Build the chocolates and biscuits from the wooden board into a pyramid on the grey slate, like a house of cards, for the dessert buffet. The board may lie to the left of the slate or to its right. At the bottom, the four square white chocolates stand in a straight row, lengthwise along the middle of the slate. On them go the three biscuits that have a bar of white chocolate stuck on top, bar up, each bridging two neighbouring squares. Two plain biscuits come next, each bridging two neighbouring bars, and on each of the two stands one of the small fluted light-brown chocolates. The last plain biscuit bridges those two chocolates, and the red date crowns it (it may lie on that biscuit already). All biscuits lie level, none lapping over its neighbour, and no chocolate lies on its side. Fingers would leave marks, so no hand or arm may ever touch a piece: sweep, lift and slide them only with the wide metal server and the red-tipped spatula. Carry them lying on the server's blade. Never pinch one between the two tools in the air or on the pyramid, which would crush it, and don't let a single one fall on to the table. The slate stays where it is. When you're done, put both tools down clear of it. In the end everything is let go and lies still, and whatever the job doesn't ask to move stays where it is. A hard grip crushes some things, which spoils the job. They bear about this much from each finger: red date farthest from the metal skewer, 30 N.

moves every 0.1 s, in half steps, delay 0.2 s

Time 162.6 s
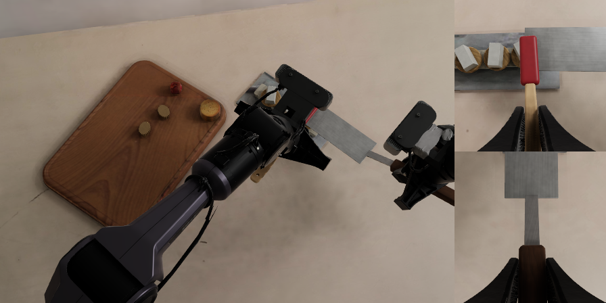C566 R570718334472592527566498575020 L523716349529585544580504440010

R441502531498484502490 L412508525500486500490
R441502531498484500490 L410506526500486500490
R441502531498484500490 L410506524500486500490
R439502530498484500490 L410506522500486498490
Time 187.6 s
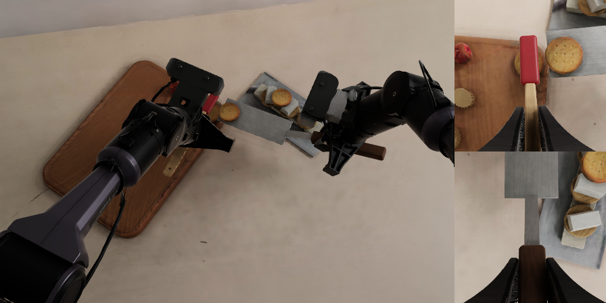C566 R541720349466593516542500591020 L489718356521585548589504455010

R549496484498514500490 L577486482498512500490
R553506481496514499490 L581506483498512502490
R551508481498514500490 L579518484497510504490
R551508483498514500490 L583518483498512502490
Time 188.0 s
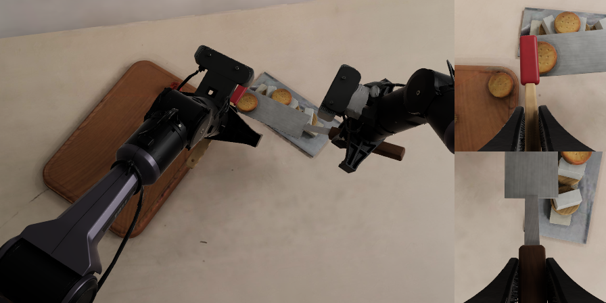C566 R548716347467593519549500587020 L501711355525584547586503449010

R551508483498514500490 L585516483498512502490
R548506488500514500490 L577514486498512502490
R548510488500514500490 L579522484498512502490
R546512490502514500490 L577530484497510504490
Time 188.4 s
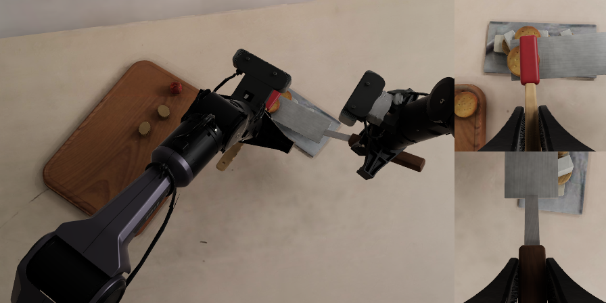C566 R556717344469593520556501583020 L515712353529584545582503443010

R541512491502512500490 L571534485499510504490
R529510494502510500490 L550530487499508504490
R519510496502508500490 L536534491
R514512498502506500490 L525536493
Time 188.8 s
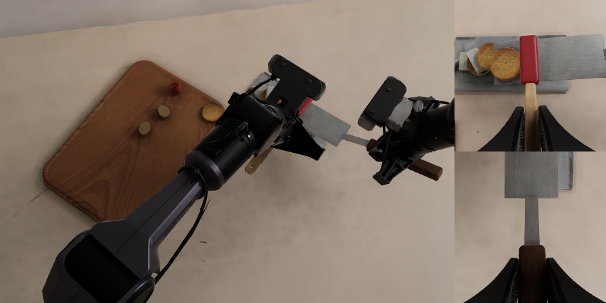C566 R563718343471593522561501580020 L526715351531585543578503438010

R512512500 L521540495500502502490
R512512500 L521538495
R508510501 L516526498
R508514501 L510522499
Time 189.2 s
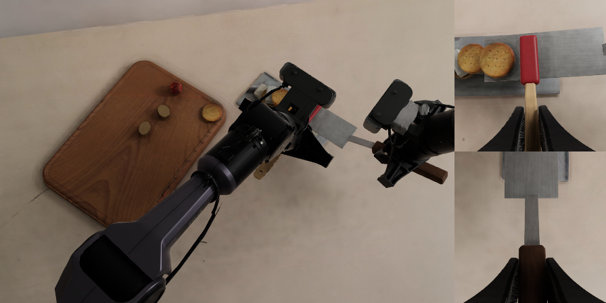C566 R565718342471593522562500579020 L528719351531585542578503437010

R508518503 L506520503
R508522503 L503524504
R508520501 L502526502
R508522501 L498528502
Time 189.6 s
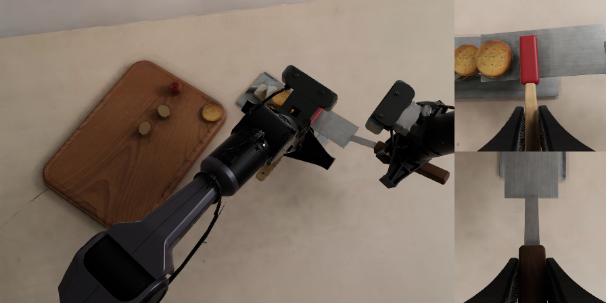C566 R565719343471593524562499579020 L529720351532585543578503437010

R508524501 L496530503
R506522501 L497526504
R504518499 L498522502
R504516499 L498520502
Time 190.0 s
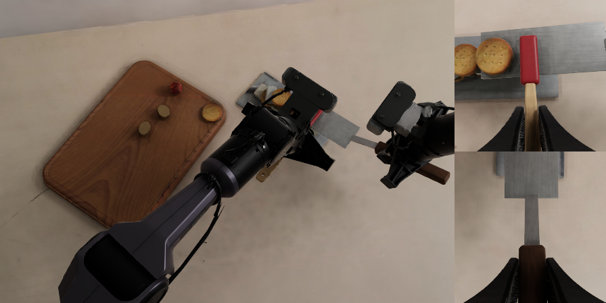C566 R566720343471593524562499579020 L529722351532585543578503437010

R504514499 L500518502
R504514499 L498518502
R502514498 L498518502
R502512498 L498516500
